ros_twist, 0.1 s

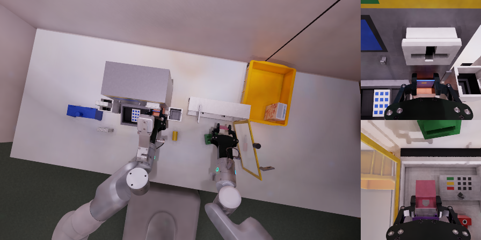R 627 -195 127, 77 -1 -63, 1 100 -1, 33. L 654 52 120, 85 0 -52, 0 -100 1, 27. Camera 605 -44 812, 5 1 -100, 14 -99 0

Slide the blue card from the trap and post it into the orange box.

right_twist: {linear: {x: 0.088, y: 0.011, z: -0.012}, angular: {x: 0.06, y: 0.09, z: 0.08}}
right_gripper: {position: 0.023}
left_twist: {linear: {x: 0.001, y: 0.004, z: -0.038}, angular: {x: 0.00, y: 0.00, z: 0.00}}
left_gripper: {position: 0.017}
